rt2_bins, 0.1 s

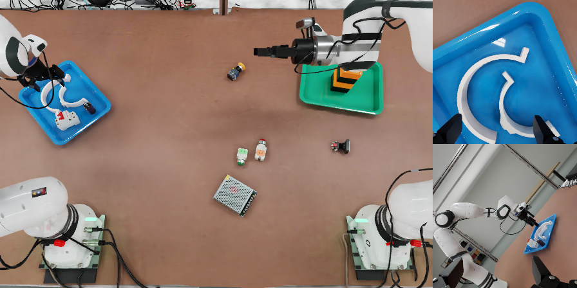R 466 -85 351, -1 100 0, 64 1 -77, 89. L 512 684 86, -1 1 -100, 28 -96 -1, 89. Camera -92 23 1037, 36 1 -93, 1 -100 -1

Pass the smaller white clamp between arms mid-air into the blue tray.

0 128 128 128 128 128 128 0 128 128 128 128 128 128 0
